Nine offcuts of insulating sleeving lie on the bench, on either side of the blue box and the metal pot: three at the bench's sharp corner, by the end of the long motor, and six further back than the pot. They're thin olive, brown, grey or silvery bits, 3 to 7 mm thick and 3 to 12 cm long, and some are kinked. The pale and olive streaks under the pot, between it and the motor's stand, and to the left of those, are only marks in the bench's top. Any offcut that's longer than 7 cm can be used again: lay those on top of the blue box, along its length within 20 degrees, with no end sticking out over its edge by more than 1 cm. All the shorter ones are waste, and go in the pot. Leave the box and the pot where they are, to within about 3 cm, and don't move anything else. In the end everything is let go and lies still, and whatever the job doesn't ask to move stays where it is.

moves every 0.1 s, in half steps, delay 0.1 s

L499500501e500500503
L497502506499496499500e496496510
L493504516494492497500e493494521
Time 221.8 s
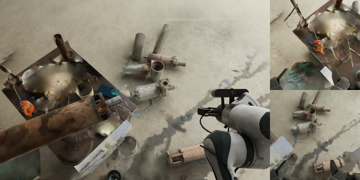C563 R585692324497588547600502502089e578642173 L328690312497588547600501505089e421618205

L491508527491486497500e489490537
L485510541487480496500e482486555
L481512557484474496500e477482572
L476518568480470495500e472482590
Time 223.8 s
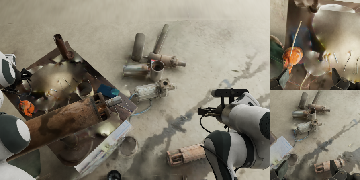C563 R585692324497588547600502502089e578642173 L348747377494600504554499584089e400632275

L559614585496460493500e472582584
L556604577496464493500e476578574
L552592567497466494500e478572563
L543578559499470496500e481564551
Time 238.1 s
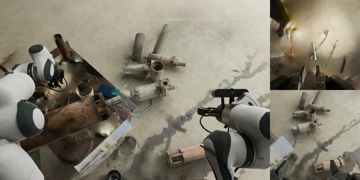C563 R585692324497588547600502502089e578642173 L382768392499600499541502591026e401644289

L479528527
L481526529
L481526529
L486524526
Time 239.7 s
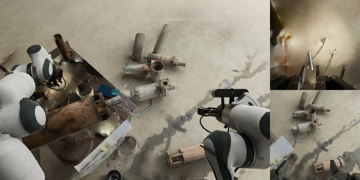C563 R585692324497588547600502502089e578642173 L378773396500600500543500590026e399649293

L499496496
L500498494
L500498494
L501498496
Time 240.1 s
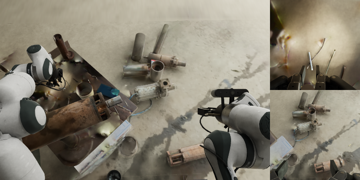C563 R585692324497588547600502502089e578642173 L378773396500600500543500590026e399649293

L501498496
L501498496
L501498496
L501498496
L501498496
L501498496
L501498496
L500498497
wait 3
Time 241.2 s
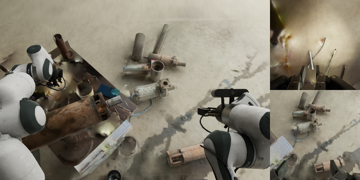C563 R585692324497588547600502502089e578642173 L378772395500600500543500590026e399649292

hold
hold
L490516502497490494487
L480530503496478490487
L472544503496470487491
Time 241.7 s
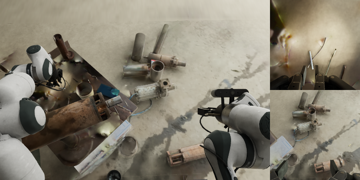C563 R585692324497588547600502502089e578642173 L378773395502600500540499592013e399650292

L470552508494470486500
L475550515494476489500
L482544519494484492500
L486538520494490494500
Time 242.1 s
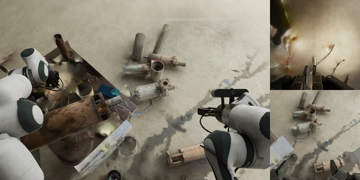C563 R585692324497588547600502502089e578642173 L373778394507600499528499596014e396652293

L490532519496494496500
L492526517494496497500
L493526516
L495528514
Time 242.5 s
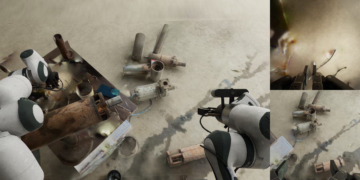C563 R585692324497588547600502502089e578642173 L372781395508600499526499597014e394655295

L495530511
L496528510
L496522510
L497516511
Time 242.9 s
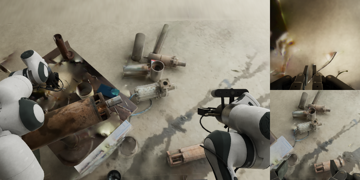C563 R585692324497588547600502502089e578642173 L372784395508600499526499597014e394657296

L497512511
L497512511
L497510511
L497506511
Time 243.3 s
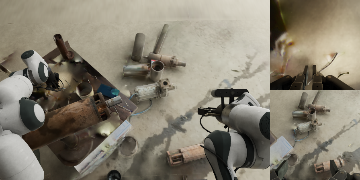C563 R585692324497588547600502502089e578642173 L372785395509600497525500597014e394659296

L499502510
L500498506
L500496503
L501496499
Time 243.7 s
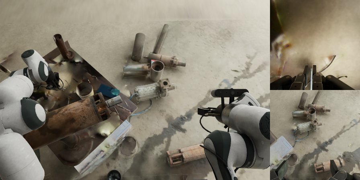C563 R585692324497588547600502502089e578642173 L372786397509600497525500597014e393661297

L500496497
L499498496
L499498496
L499498496
L499498496
L499498496
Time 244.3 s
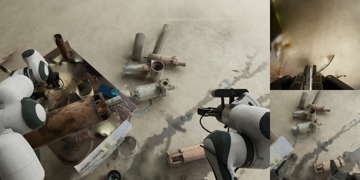C563 R585692324497588547600502502089e578642173 L372785397509600497525501597014e394661297

L500498494
L501498496
L501498496
L501498496
L501498496
L501498496
L501498496
L500498497
L500496497
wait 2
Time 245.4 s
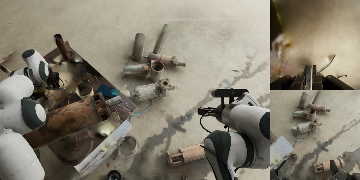C563 R585692324497588547600502502089e578642173 L372785396509600497525501597014e394660297

hold
hold
hold
hold
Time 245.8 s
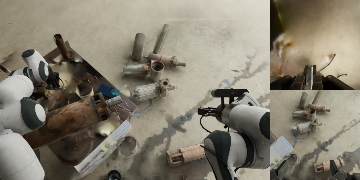C563 R585692324497588547600502502089e578642173 L372785396509600497525501597014e394660297

L499508501
L500514503
L499518504
L500520506
L497518509
L496518510
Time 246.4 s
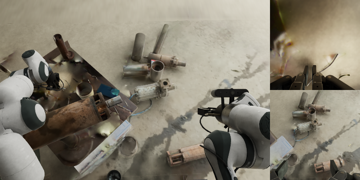C563 R585692324497588547600502502089e578642173 L372786395509600496525502597014e394660297

L497516511504500501487
L496516513504500501487
L496516513504500501490
L497514511
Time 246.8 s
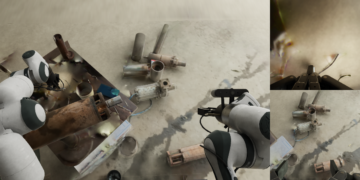C563 R585692324497588547600502502089e578642173 L372786395509600496525501597001e394660297

L497512511
L497510509
L499508507
L497508506
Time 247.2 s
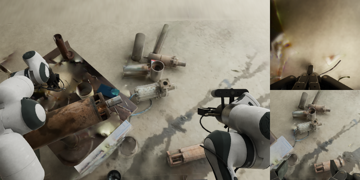C563 R585692324497588547600502502089e578642173 L372787396508600498525500597001e394661297

L499506504
L499506504
L503476503
L507446501
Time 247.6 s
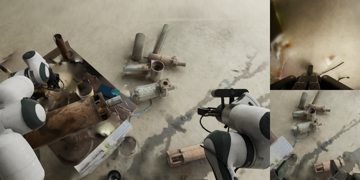C563 R585692324497588547600502502089e578642173 L372787396508600498525500597001e394660297

L527404495500506503500
L548364488500508503500
L577342475499512504500
L569370464494508503500
